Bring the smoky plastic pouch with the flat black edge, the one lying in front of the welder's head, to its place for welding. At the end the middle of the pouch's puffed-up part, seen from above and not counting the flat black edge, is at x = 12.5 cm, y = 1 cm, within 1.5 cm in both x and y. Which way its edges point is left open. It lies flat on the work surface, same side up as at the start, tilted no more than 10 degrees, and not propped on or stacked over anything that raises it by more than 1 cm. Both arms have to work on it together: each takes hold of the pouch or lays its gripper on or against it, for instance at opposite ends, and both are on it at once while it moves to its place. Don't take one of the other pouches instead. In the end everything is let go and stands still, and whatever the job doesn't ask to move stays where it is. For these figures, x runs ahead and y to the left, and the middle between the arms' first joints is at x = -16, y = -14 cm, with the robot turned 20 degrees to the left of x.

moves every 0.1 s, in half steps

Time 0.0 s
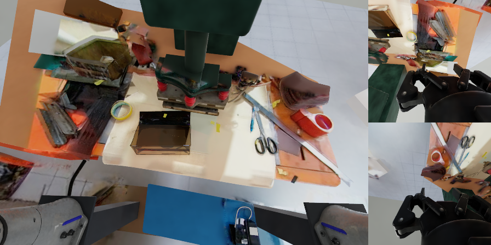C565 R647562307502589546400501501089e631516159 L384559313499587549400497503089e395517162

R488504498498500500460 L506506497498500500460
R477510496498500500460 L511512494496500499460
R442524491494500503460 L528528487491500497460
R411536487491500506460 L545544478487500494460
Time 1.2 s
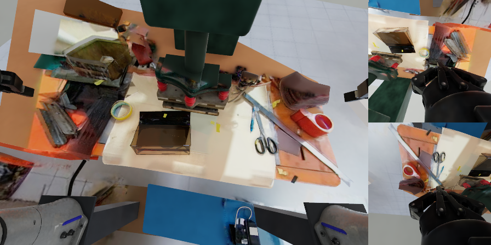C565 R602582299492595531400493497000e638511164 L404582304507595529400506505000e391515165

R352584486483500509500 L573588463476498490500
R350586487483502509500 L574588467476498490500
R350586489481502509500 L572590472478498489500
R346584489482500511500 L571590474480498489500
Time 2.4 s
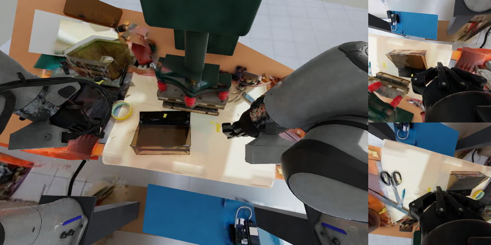C565 R537623288479598508402479496000e619491222 L434624288522597493402522500000e387493201

R377580502484502511500 L547576488483502493500
R395568505485502509500 L540562495487502492500
R420550507489502506500 L531544503491502493500
R440532506493502505500 L523530506493502495500
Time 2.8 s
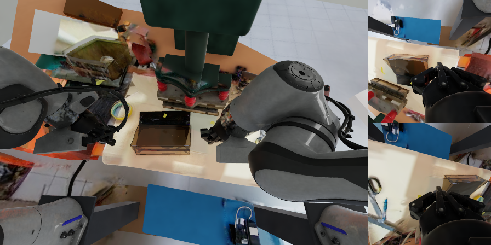C565 R523634287476597500403476497000e612495241 L438633286524596485403524499000e391490216

R461516509 L515516508
R477504508 L512506510
R487496508 L510500511
R491494510 L508496509
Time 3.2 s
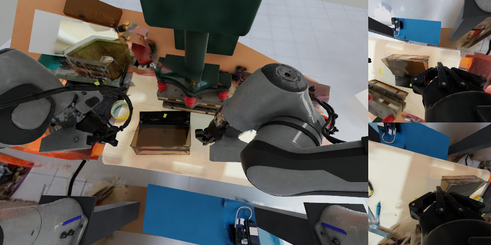C565 R520636287474597499403474498000e610497245 L439635286524596483403524498000e393490220

R493494509 L507496507
R495494509 L507496507
R497496507 L507496505
R499498504 L505498503
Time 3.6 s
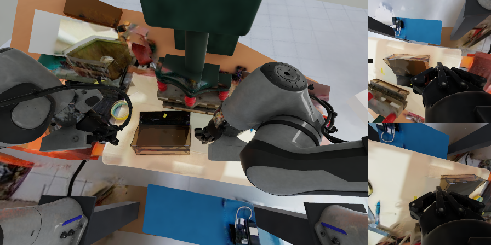C565 R519635288474597500403474498000e610497245 L440635287525595484403525499000e393490220

hold
hold
hold
hold
R498510500 L500512500
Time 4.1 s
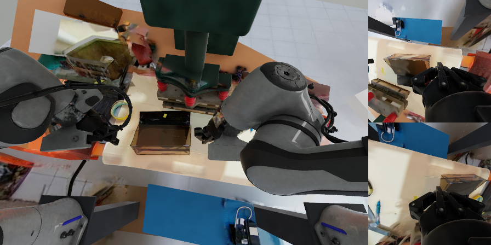C565 R519635288474597500403474499000e610498246 L440635287526595484403526499000e393490221

R498522502 L502524502
R490544504 L507546503
R483564505 L512564502
R466570504 L525570502
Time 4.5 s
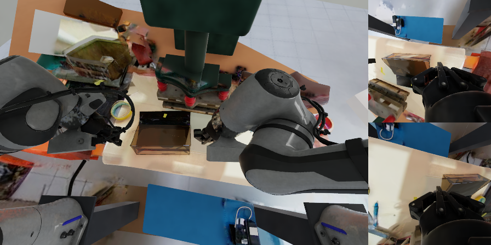C565 R519640289475597501403475498000e607500249 L442640287527595485404527499000e396490226

R450570504 L537570506
R444554503 L546554509
R442536504 L548540508
R452520504 L540524508
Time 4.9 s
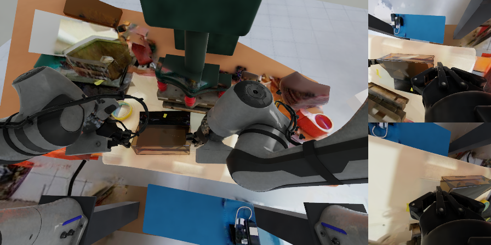C565 R513647289475597500403475498000e601505254 L447646287526595484404526499000e404491236

R464508504 L531514505
R480500503 L521506503
R484490503 L518498499
R494486503 L528492499
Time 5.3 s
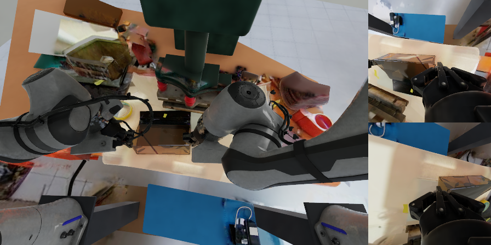C565 R510648290475597500403475499000e600506255 L448648288525595484403525499000e406492239

R505482503 L537490502
R531482505 L566492505
R556482507 L590492507
R576480504 L609494508
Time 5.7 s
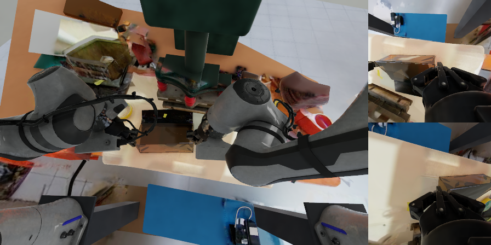C565 R515649292476597500403476500000e602506256 L453648289525595485403526500000e408492240

R577478501 L611496508
R560476496 L594498507
R548476494501496504500 L582500505
R537476492501496506500 L570500505
